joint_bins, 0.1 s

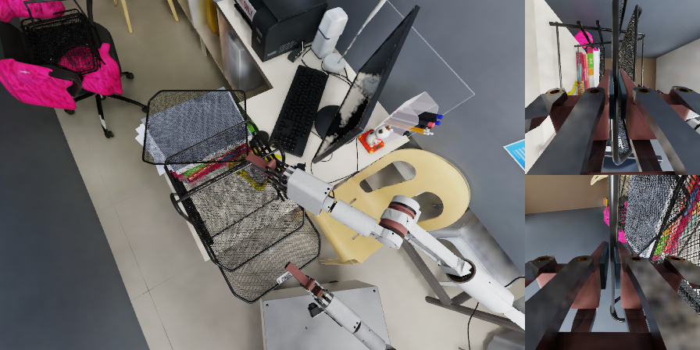R joints 155 -112 -141 -40 35 26 100, 719 314 303, 64 71 -29, -28 -13 -95, 6. L joints -71 -106 148 -90 -64 -99 2, 459 228 174, 72 70 3, -3 -1 100, 4. Torso joints 571. Base. Head 20 38. Camera 533 355 796, 29 -12 -95, -10 -99 9

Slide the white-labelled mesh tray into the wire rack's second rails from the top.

128 128 128 128 128 128 128 0 124 131 128 128 125 127 128 0 128 128 128 128 128 128
